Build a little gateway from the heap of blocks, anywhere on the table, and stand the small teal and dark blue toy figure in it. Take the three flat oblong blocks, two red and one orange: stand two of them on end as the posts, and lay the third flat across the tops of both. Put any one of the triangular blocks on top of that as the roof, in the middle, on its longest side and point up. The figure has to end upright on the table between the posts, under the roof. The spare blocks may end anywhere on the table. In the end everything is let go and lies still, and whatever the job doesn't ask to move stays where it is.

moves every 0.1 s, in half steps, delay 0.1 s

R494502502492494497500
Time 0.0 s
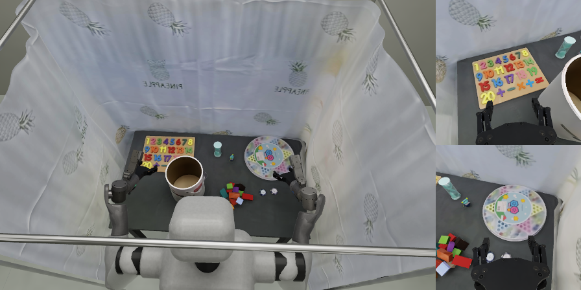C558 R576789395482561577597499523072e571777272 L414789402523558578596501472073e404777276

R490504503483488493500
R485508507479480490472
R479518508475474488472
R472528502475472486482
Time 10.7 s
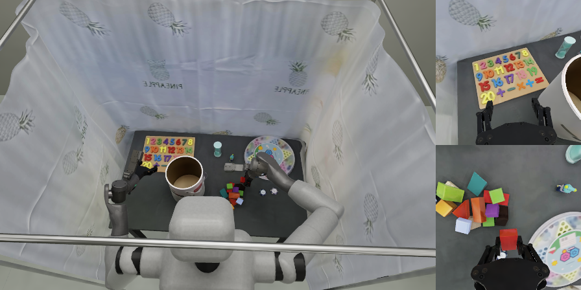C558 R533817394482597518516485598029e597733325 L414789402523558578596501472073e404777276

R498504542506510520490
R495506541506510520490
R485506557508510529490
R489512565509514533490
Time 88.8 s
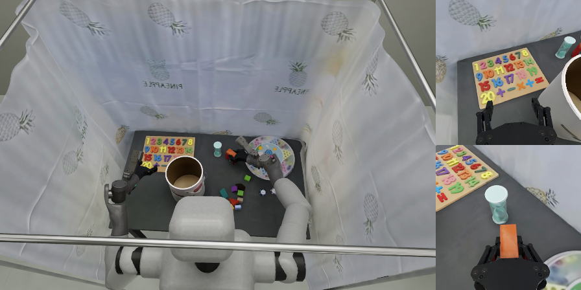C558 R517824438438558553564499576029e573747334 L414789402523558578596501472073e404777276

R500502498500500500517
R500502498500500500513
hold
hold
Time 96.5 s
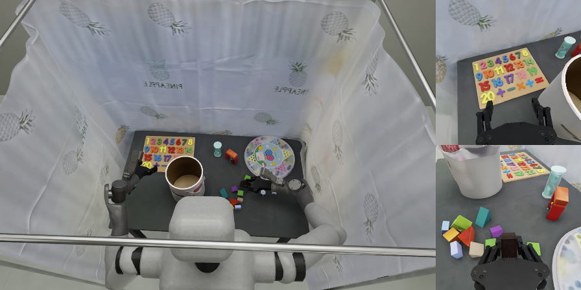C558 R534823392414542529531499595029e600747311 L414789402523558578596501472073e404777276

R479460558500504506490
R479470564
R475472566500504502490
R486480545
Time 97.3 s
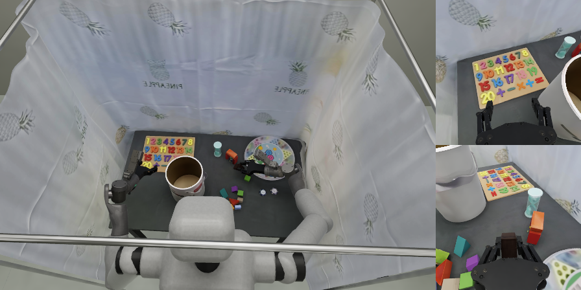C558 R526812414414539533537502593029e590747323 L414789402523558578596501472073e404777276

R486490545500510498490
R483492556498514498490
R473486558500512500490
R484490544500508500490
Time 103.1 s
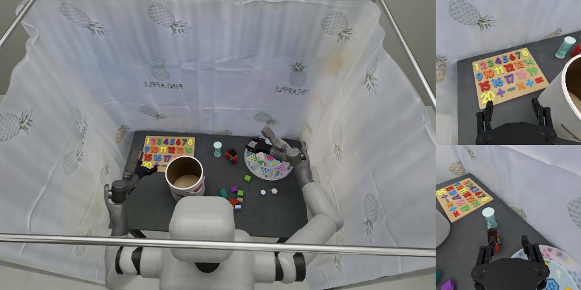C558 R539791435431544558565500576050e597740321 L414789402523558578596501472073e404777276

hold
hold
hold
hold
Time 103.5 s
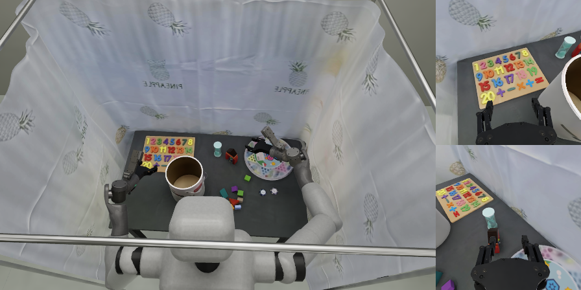C558 R539791435431544558565500576050e596741320 L414789402523558578596501472073e404777276

hold
hold
hold
hold
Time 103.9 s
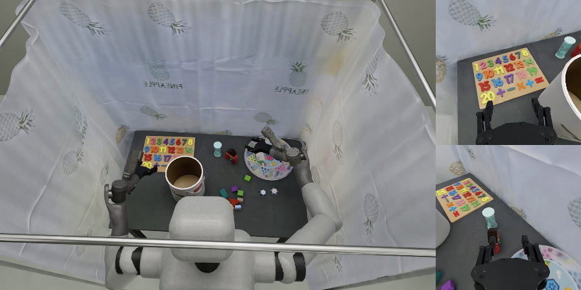C558 R539791435431544558564500576050e596741320 L414789402523558578596501472073e404777276

hold
hold
hold
hold
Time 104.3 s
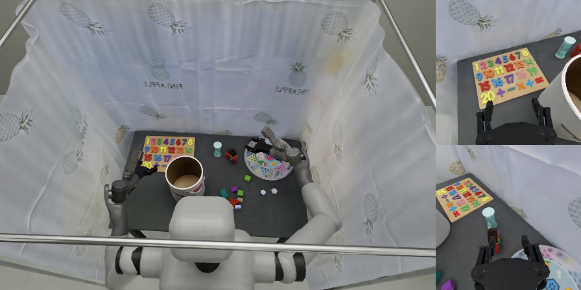C558 R539791435431544558564500576050e596741320 L414789402523558578596501472073e404777276

hold
hold
hold
hold
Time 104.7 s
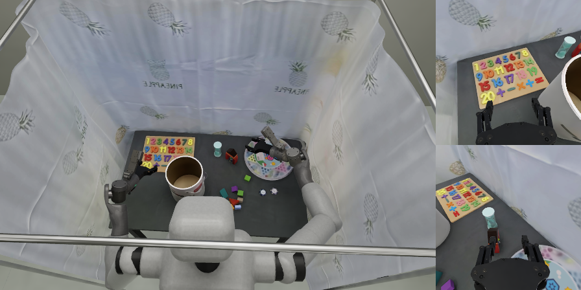C558 R539791435431544558564500576050e596741320 L414789402523558578596501472073e404777276

done
